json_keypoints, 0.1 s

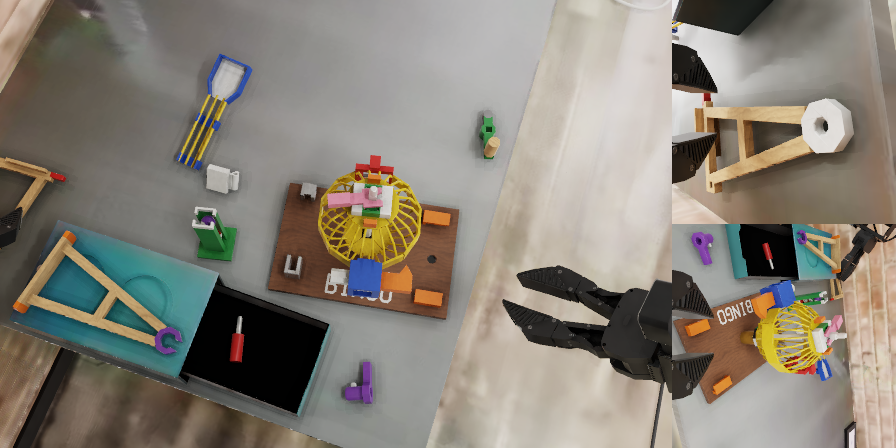R 354 -184 181, 44 69 -57, 84 -54 0, 34. L 519 522 50, 66 -35 -66, 48 88 1, 39. Camera 154 42 1013, 33 0 -94, -1 -100 0
{"right": {"points": [300.6, -267.3, 249.1, 331.1, -169.6, 180.8, 376.2, -198.6, 180.6]}, "left": {"points": [440.1, 564.7, 129.7, 533.2, 548.1, 50.2, 505.3, 496.5, 49.9]}}

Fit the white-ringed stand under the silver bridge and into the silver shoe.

{"right": {"points": [300.9, -267.4, 249.1, 331.2, -169.7, 180.9, 376.6, -198.9, 180.6]}, "left": {"points": [445.2, 561.5, 124.9, 537.3, 543.0, 45.5, 511.3, 495.1, 45.2]}}
